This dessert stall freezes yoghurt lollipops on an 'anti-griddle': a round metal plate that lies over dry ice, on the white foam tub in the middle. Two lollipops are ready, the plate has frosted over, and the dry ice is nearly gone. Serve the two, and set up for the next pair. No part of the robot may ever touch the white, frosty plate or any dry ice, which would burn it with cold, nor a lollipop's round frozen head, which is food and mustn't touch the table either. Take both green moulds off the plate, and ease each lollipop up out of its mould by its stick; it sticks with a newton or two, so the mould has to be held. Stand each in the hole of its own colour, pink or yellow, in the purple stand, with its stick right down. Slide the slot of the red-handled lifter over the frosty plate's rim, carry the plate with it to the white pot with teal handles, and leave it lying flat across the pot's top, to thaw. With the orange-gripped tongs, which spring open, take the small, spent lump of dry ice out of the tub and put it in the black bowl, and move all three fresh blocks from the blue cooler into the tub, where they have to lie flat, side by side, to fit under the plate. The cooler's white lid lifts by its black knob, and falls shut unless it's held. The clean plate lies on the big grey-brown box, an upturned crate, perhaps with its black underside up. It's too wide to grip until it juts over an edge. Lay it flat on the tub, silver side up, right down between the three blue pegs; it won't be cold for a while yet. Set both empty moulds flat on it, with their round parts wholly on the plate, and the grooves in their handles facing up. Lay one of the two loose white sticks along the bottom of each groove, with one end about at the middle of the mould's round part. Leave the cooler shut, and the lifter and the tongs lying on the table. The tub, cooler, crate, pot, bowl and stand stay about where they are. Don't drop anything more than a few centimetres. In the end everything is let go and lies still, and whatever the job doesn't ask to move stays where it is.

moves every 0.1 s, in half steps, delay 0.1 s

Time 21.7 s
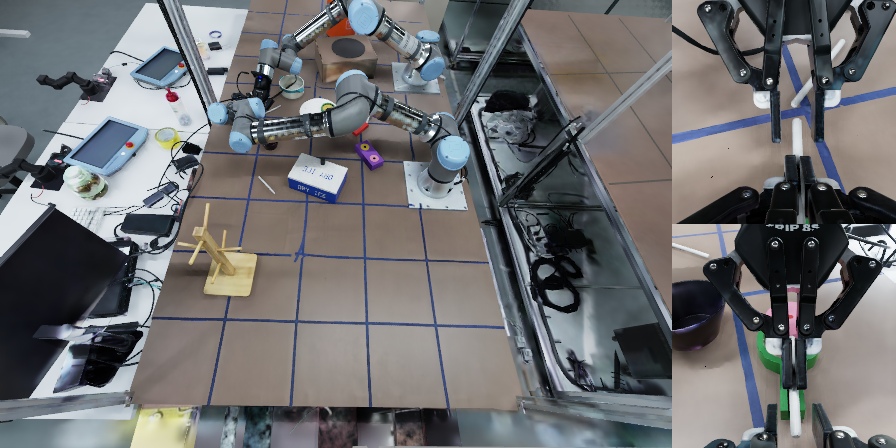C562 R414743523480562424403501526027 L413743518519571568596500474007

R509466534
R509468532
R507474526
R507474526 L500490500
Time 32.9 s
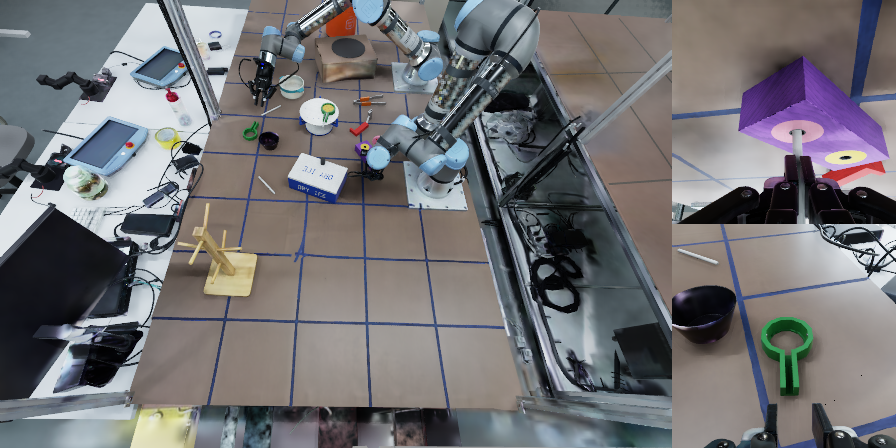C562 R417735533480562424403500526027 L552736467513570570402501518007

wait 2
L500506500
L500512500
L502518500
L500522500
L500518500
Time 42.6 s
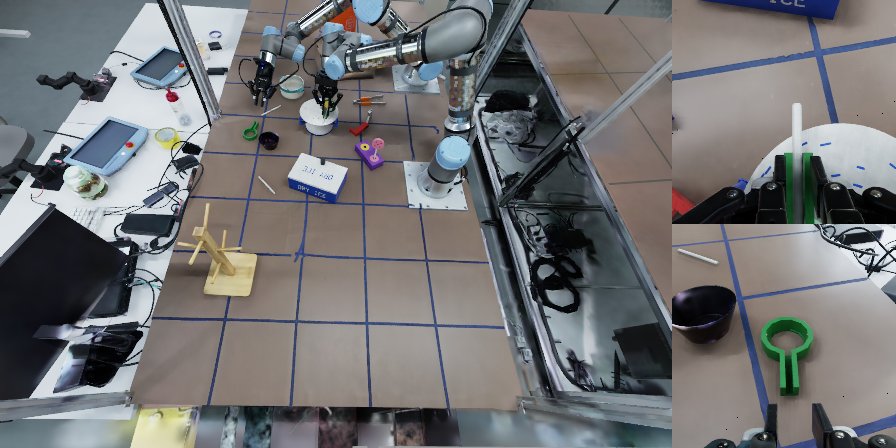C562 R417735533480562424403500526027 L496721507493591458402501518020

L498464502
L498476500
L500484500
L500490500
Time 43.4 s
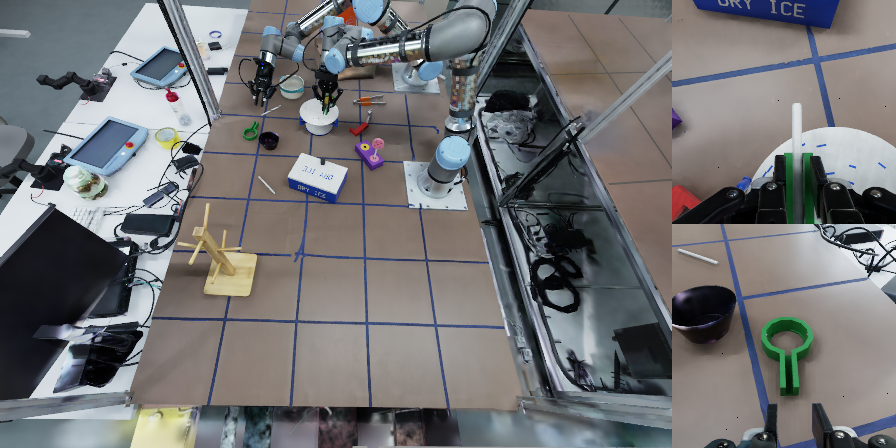C562 R417735533480562424403500526027 L496716507493591458402501518020

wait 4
R497496520502502500500
R486482574512510496500
R477460657526522489500
R478432757539536483500
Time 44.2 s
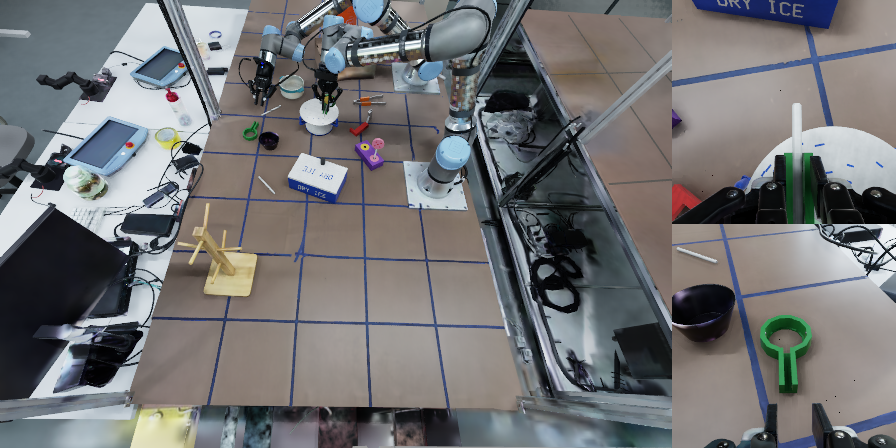C562 R416734536480564426404500527027 L496715507493591459402501518020

R485440729536532485500
R510418798545542479500
R515438730535532483500
R552414798547540474500
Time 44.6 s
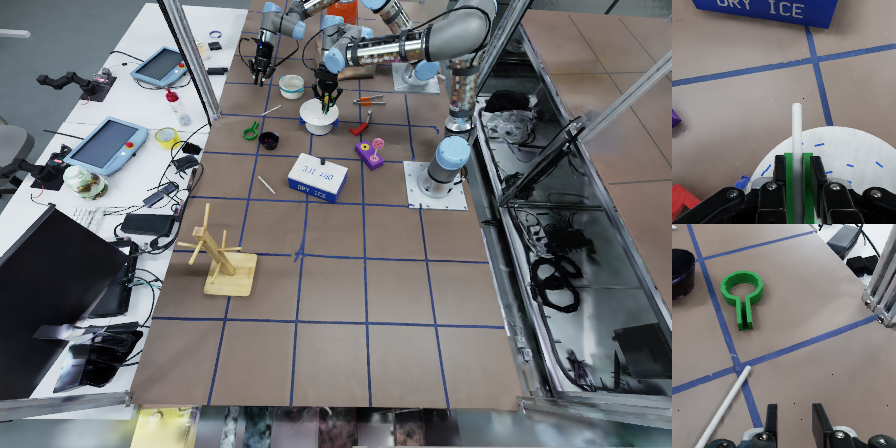C562 R414727564475576440408502540027 L496715507493591459402500518020

R548432733535532479500
R596406803547540470500
R582426733535532477500
R636402792545538469500
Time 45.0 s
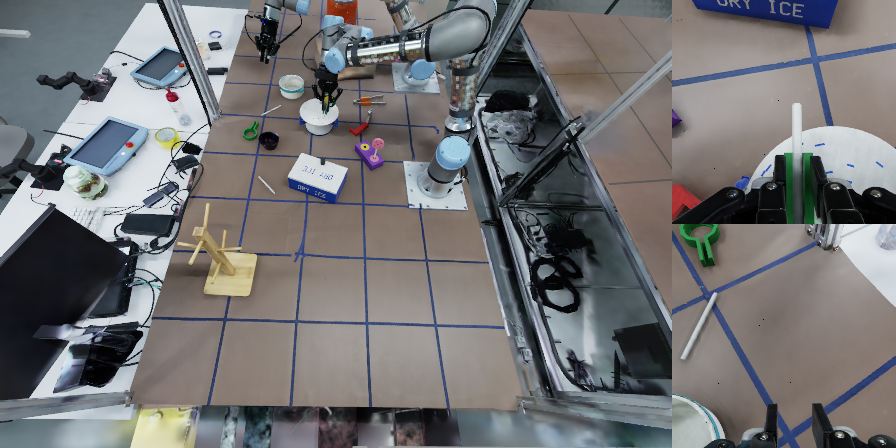C562 R420718596475587458416502554027 L496716507493591459402501518020

R613424722535530475500
R667400765543534467500
R635422700531526475500
R677404724537530467500
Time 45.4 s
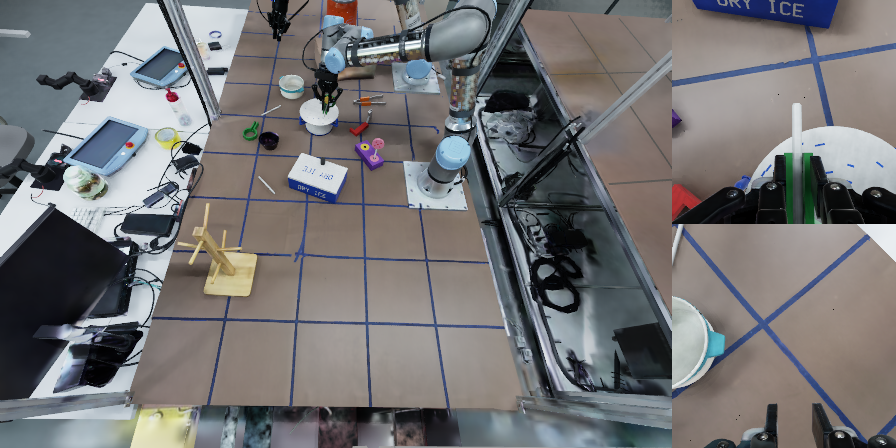C562 R434707626481595476424502565027 L496716507493591459402501518020

R639428666527522475500
R670416677531526471500
R673416662529524471500
R657426637525520475500
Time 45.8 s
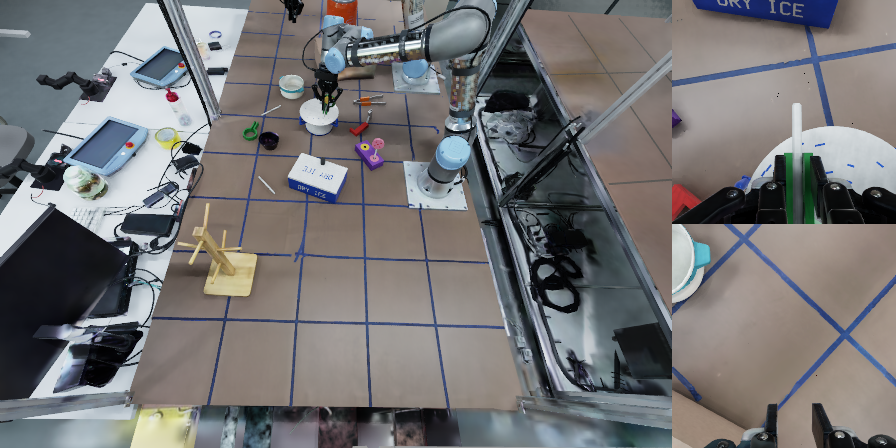C562 R453697649491599490432501573027 L496716507493591459402501518020

R615446596517514481500
R574468560512510488500
R541484531506506494500
R521492515
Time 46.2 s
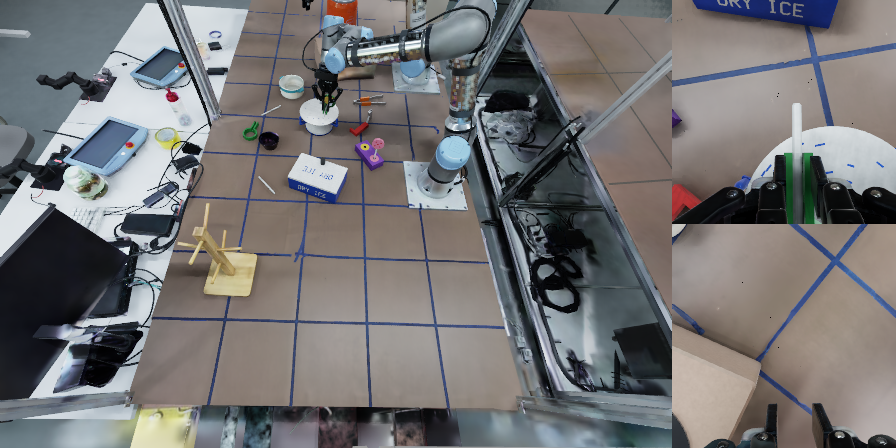C562 R468690662499600499437500578027 L496716507493591459402501518020

R510496508
R506498506
R502500504
hold
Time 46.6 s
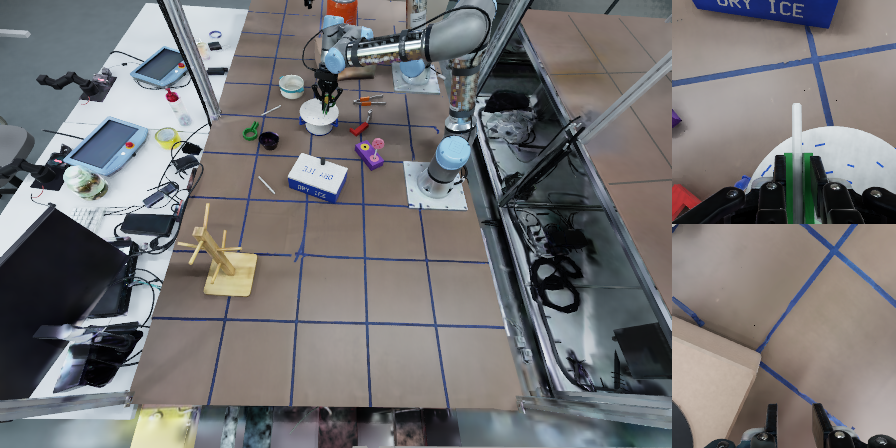C562 R470689663500600500438500578027 L496716507493591459402501518020

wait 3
L498500502
L490500512502508500490
L477500529504516498490
L462500551506526496490
L446500574508538494490
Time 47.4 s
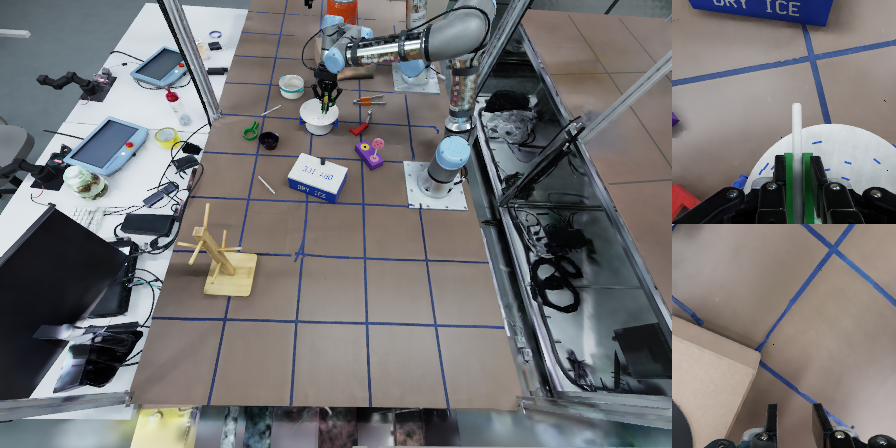C562 R470689664500600500438500579027 L495716509492591459402501521020

L431500596510548494490
L420502617512558492490
L410502635512568492490
L403504651512578492490
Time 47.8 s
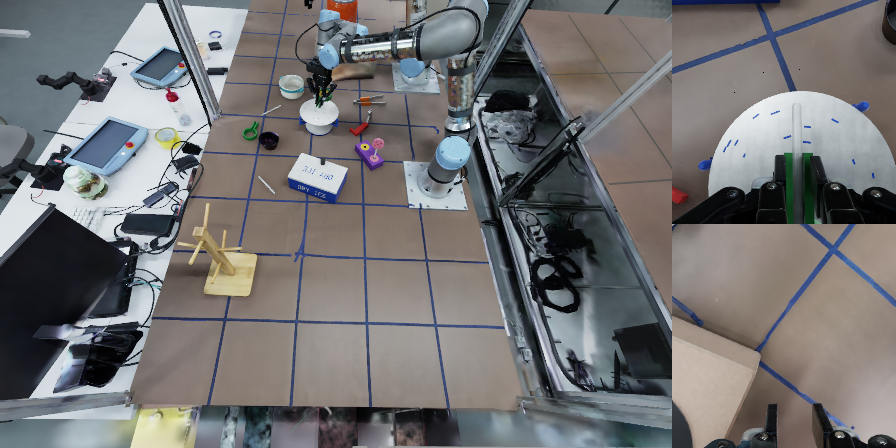C562 R470689664500600500438500579027 L487716519488593465408502539020

L399504665512584494490
L400506677512590496490
L402508687510594498490
L406508693508598500490
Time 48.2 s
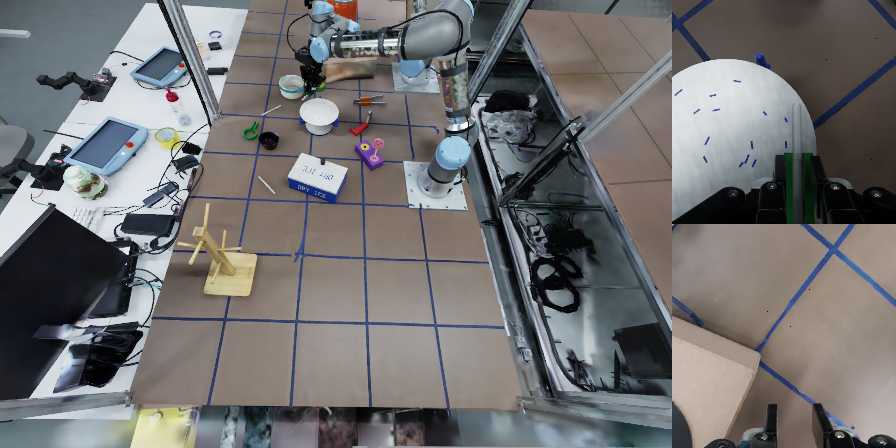C562 R470689664500600500438500579027 L476716538480595475426502567020

L412508695506600502490
L418510695504600504490
L426510692504600506490
L436510686502596508490
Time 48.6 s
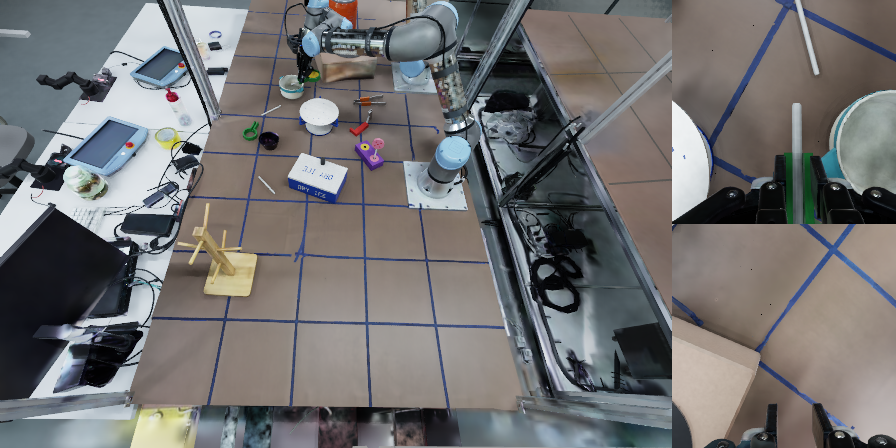C562 R470689664500600500438500579027 L465717561472595488459500591020

L446510678502592510490
L455508666500586512490
L463508651498578514490
L472508633498570514490
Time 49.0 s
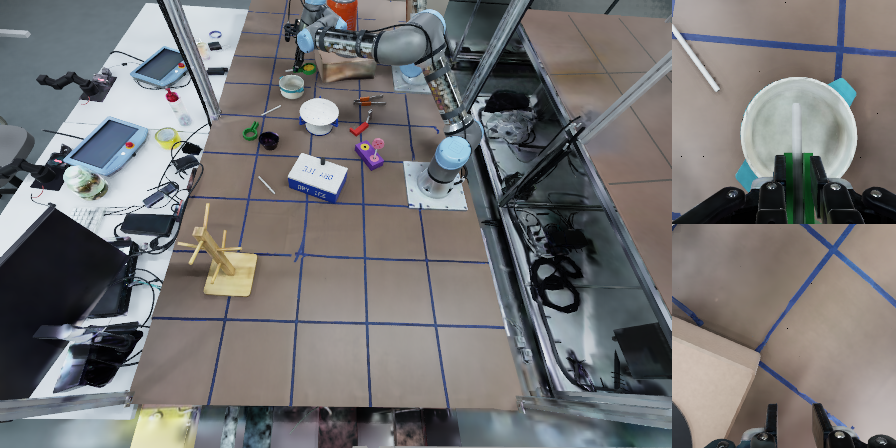C562 R470689664500600500438500579027 L457718582466594500497498600020

L478506613498560512490
L485506591498548510490
L490504566500534508490
L493502542500522504490
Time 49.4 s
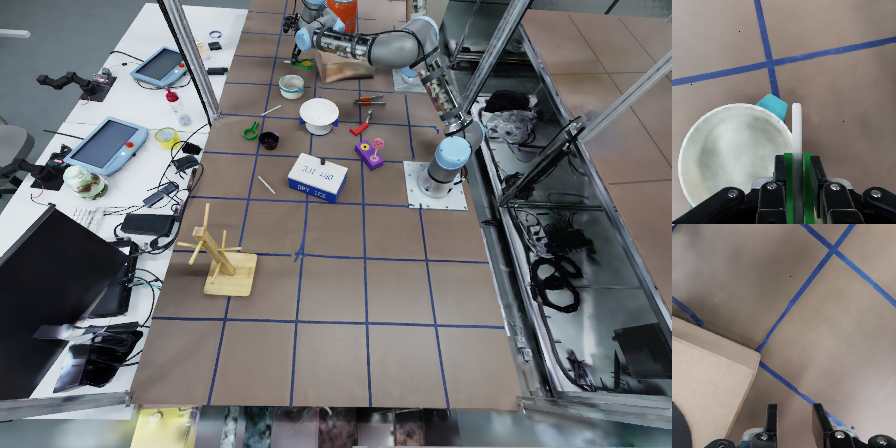C562 R470689664500600500438500579027 L454719597463592509523500597020

L497502524500512502490
L498500514500506502490
L500500508
L500502504
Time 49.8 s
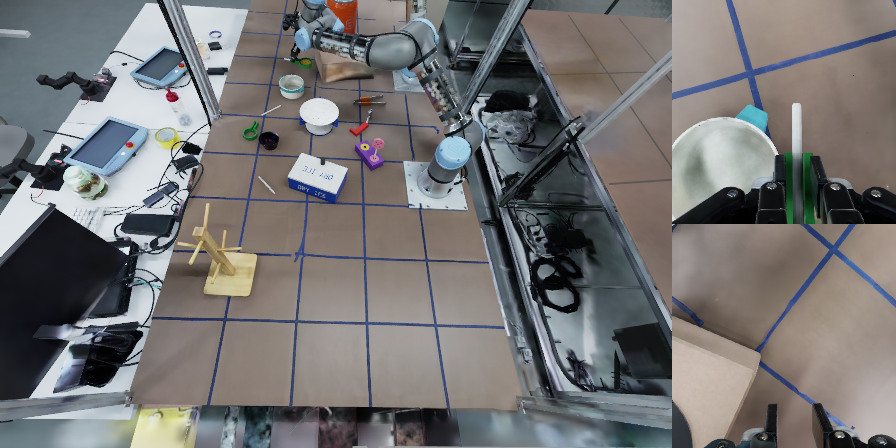C562 R470689664500600500438500579027 L454719600462592512529500596020

hold
hold
hold
hold
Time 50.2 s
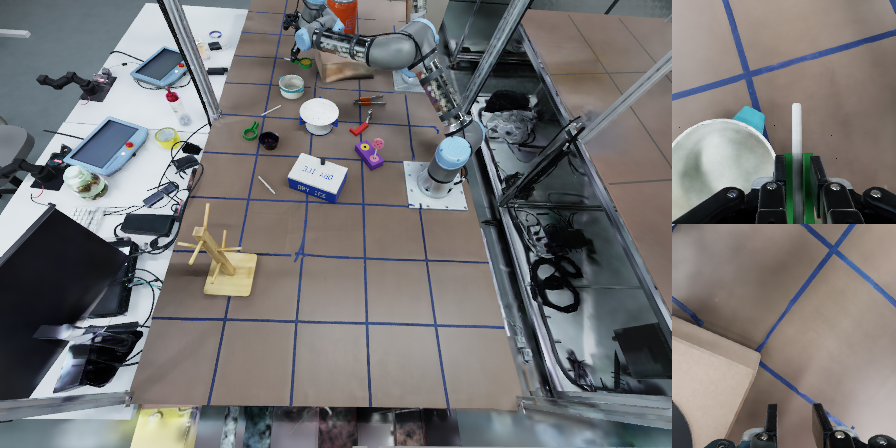C562 R470689664500600500438500579027 L454719601462592512530500595020

hold
L500506508500506498490
L497522532498518498490
L494544566498538496490
L493568604498558496490
L496592634498578496490
L505610652500590496490
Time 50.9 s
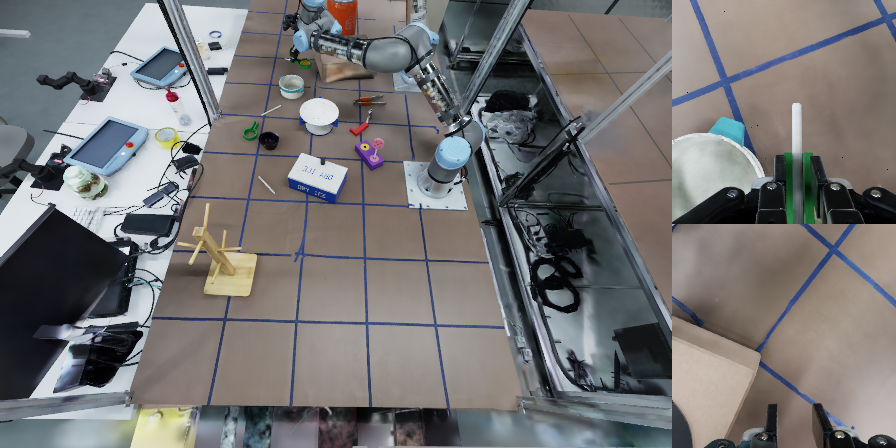C562 R470689664500600500438500579027 L453724608465592516542500591020

L515618654502596498490
L523616643502594502490
L528604621504584504490
L527580591504566504490
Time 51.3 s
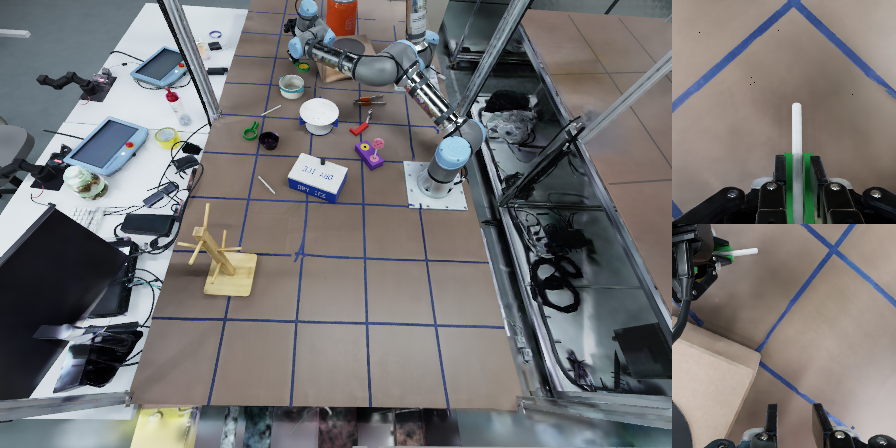C562 R470689664500600500438500579027 L454738626474593528573500568020

L520554559504544502490
L513532536502526502490
L509516518502514500490
L504506510500506500490
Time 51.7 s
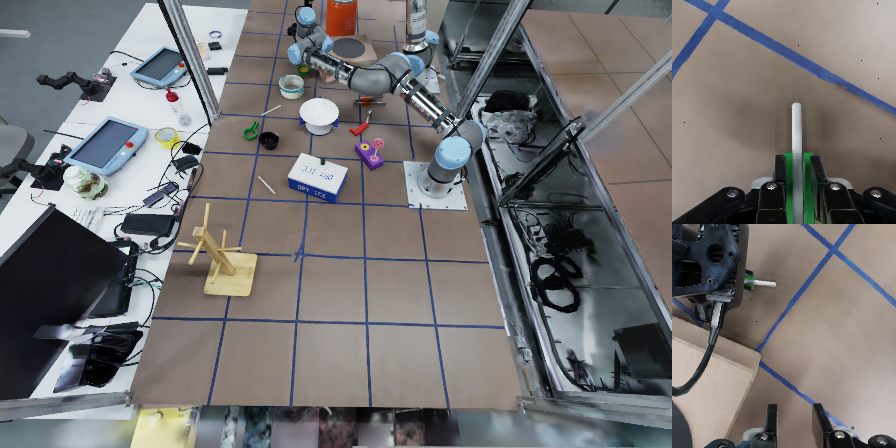C562 R470689664500600500438500579027 L457746634480592534586500551020

L502502504
hold
hold
hold
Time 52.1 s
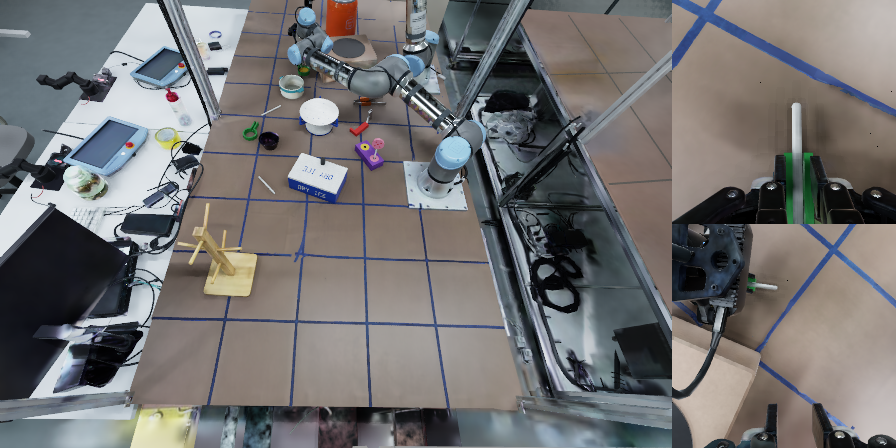C562 R470689664500600500438500579027 L457746635480592534587500549020

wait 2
R500502500500498498500
R496508498496492498500
R490518496494484494500
R482530493488474492500
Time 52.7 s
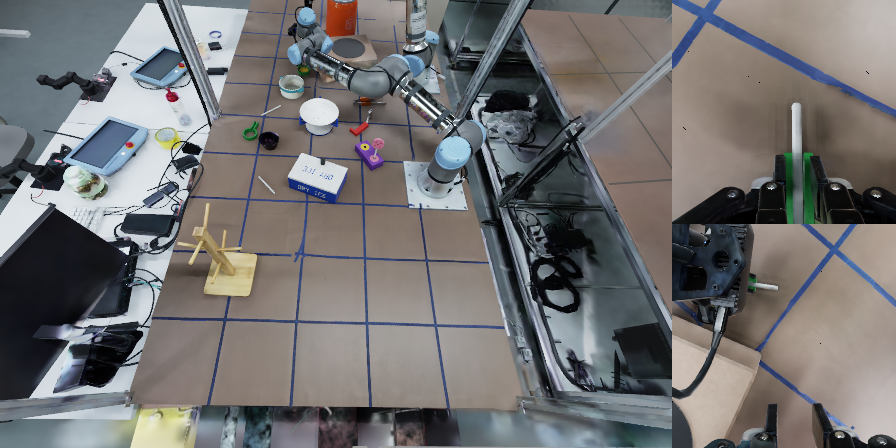C562 R470689664500600500437500578027 L457746635481592534587500549020

R476546489484464491500
R470558487478454489500
R463570483472444489500
R459580481468436489500 L500496500
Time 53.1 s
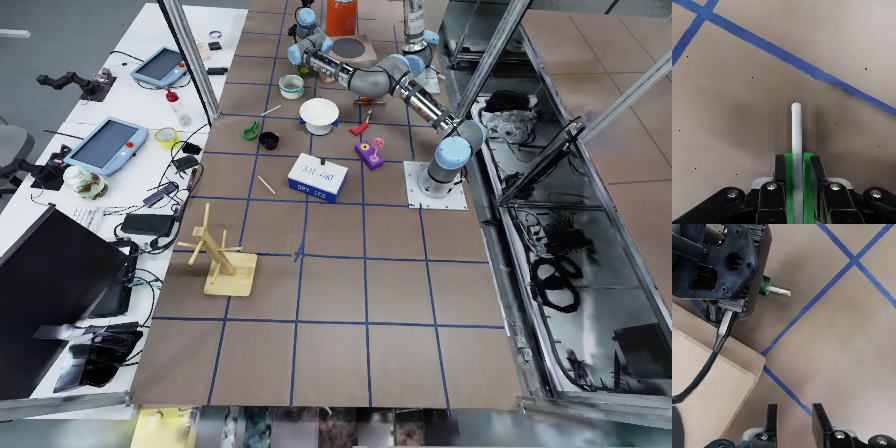C562 R467694662504600494427507568027 L457747635481592534587500549020

R457590477462430489500 L500496500
R455596475458426491500
R457604473454424493500
R457608471450422496500
